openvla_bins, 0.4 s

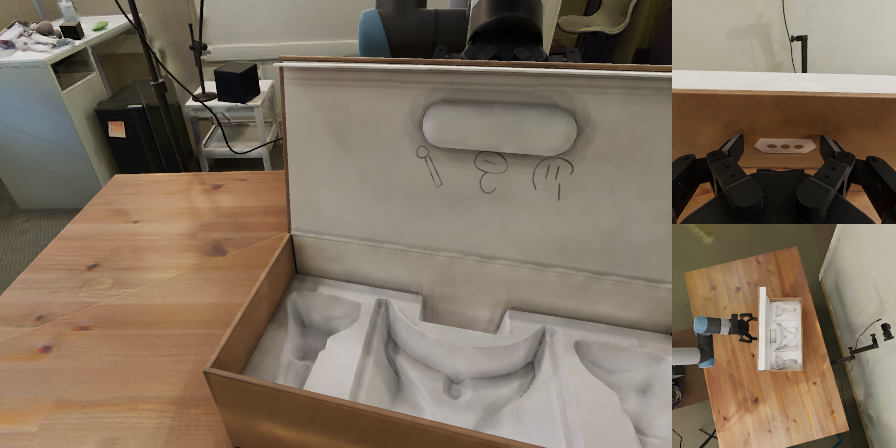R 151 -88 385, -22 88 -41, -96 -12 24, 85. Camera 411, -5 -81 -59

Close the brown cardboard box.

123 139 114 128 128 128 255
